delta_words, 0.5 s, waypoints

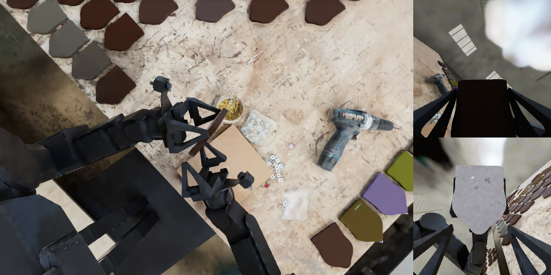R -25 609 19, -41 -39 82, 34 77 54, 98. L 8 548 84, 93 -36 -2, -31 -76 -57, 92. Camera 819, 0 100 10, 100 0 0

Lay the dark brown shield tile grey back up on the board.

R left 1 up 5 away 4 tipaway 1 open 1 L near 1 tipaway 0 close 16
